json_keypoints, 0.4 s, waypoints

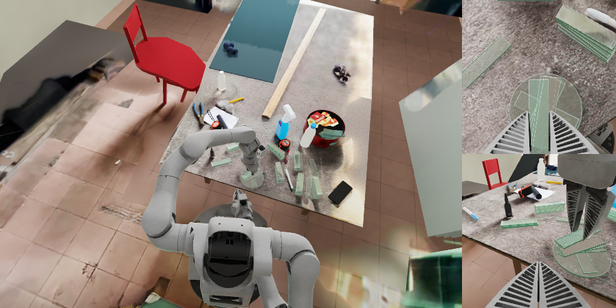R 357 -24 82, 83 17 -53, 21 -98 0, 0. L 492 -94 66, 9 -10 -99, -73 -69 0, 27. Camera -161 -2 1323, 52 2 -85, 7 -100 2
{"right": {"points": [256.8, -44.5, 145.3, 354.5, -14.0, 81.8, 358.6, -33.6, 81.9]}, "left": {"points": [481.1, -82.3, 184.5, 475.5, -110.3, 65.6, 509.5, -78.3, 65.6]}}

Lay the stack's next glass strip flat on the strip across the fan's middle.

{"right": {"points": [257.0, -44.6, 145.1, 354.7, -14.2, 81.6, 358.8, -33.7, 81.7]}, "left": {"points": [476.3, -92.4, 181.1, 474.7, -117.2, 62.2, 501.3, -91.2, 62.2]}}
